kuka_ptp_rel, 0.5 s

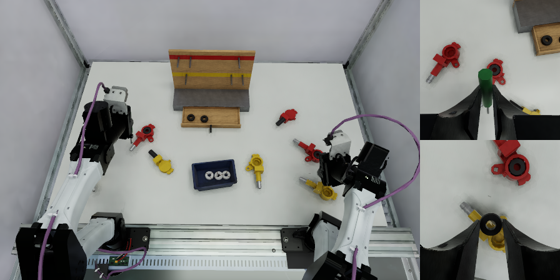R joints -30 43 31 -43 -29 -37, 195 -343 101, 68 17 -71, 28 -96 4, 30. L joints -2 58 39 -9 6 3, 330 279 175, 88 -13 -47, -15 -99 -1, 15. Camera -174 16 938, 50 0 -87, 1 -100 0

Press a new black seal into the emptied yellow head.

R: PTP_REL {A1 -17.68, A2 7.80, A3 2.56, A4 -10.77, A5 -6.24, A6 -24.73}
R: GRIP(0.0)
L: GRIP(0.0)
